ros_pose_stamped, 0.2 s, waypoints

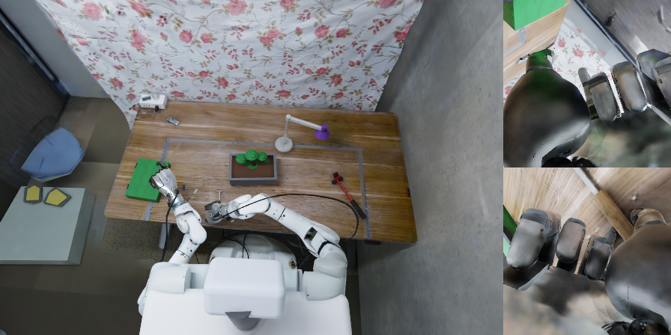R 353 164 11, 13 -3 -99, -2 -100 3, 31, tips 30 -138 245, 30 -178 244, 29 -143 144, 51 -139 138, 63 -149 117. L 507 419 171, 50 58 -64, 41 48 77, 43, tips -46 144 231, -45 197 230, -14 157 133, 6 159 130, 24 168 117. Camera -83 -30 1392, 45 3 -89, 4 -100 -1
right_pose: {position: {x: 0.3529, y: 0.1639, z: 0.0112}, orientation: {x: 0.998, y: -0.011, z: 0.067, w: 0.014}}
right_gripper: {position: 0.0309}
right_thumb: {thumb_x: 0.0305, thumb_y: -0.1384, thumb_z: 0.2452}
right_index: {index_x: 0.0301, index_y: -0.1783, index_z: 0.2444}
right_middle: {middle_x: 0.0287, middle_y: -0.1427, middle_z: 0.1444}
right_ring: {ring_x: 0.0508, ring_y: -0.1390, ring_z: 0.1381}
right_little: {little_x: 0.0631, little_y: -0.1485, little_z: 0.1174}
left_pose: {position: {x: 0.5068, y: 0.4188, z: 0.1711}, orientation: {x: 0.315, y: 0.848, z: 0.399, w: 0.149}}
left_gripper: {position: 0.0433}
left_thumb: {thumb_x: -0.0464, thumb_y: 0.1436, thumb_z: 0.2306}
left_index: {index_x: -0.0451, index_y: 0.1973, index_z: 0.2304}
left_middle: {middle_x: -0.0140, middle_y: 0.1571, middle_z: 0.1329}
left_ring: {ring_x: 0.0057, ring_y: 0.1593, ring_z: 0.1300}
left_little: {little_x: 0.0235, little_y: 0.1679, little_z: 0.1166}

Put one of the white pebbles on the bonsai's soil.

right_pose: {position: {x: 0.3704, y: 0.1390, z: 0.0496}, orientation: {x: 0.997, y: -0.014, z: 0.073, w: 0.015}}
right_gripper: {position: 0.0336}
right_thumb: {thumb_x: 0.0308, thumb_y: -0.1393, thumb_z: 0.2448}
left_pose: {position: {x: 0.5062, y: 0.4034, z: 0.1080}, orientation: {x: 0.315, y: 0.850, z: 0.395, w: 0.148}}
left_gripper: {position: 0.0459}
left_thumb: {thumb_x: -0.0458, thumb_y: 0.1447, thumb_z: 0.2303}
left_index: {index_x: -0.0452, index_y: 0.1974, index_z: 0.2304}
